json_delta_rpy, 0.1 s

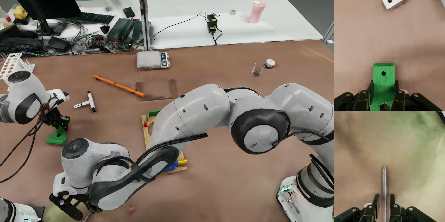R 31 257 20, -18 13 -98, 60 80 0, 21. L 407 440 17, 6 -2 -100, -22 -97 1, 34. Camera -202 3 857, 62 -6 -79, -10 -99 0

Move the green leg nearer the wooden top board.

{"right": {"position": {"x": 0.7, "y": -1.1, "z": -0.7}, "rotation": {"roll": -1.8, "pitch": -2.4, "yaw": -0.3}}, "left": {"grip": 0.00}}
